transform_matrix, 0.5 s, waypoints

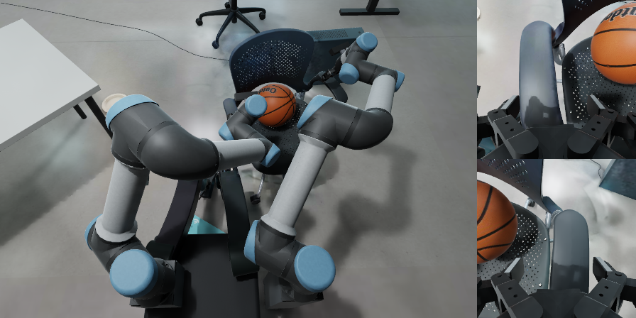R 886 -510 699, 36 15 -92, 46 -89 4, 85. L 652 -71 683, 51 14 -85, 17 -98 -6, 85. Camera -123 -32 1622, 51 -2 -86, -3 -100 0
right matrix: 0.811 0.463 0.357 0.886 0.440 -0.886 0.149 -0.510 0.385 0.036 -0.922 0.699; gripper: 0.085
left matrix: 0.841 0.175 0.513 0.652 0.117 -0.983 0.143 -0.071 0.529 -0.060 -0.846 0.683; gripper: 0.085

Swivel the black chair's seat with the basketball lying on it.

right matrix: 0.842 0.406 0.357 0.887 0.380 -0.914 0.143 -0.523 0.384 0.016 -0.923 0.692
left matrix: 0.830 0.224 0.511 0.648 0.173 -0.974 0.146 -0.057 0.531 -0.033 -0.847 0.680
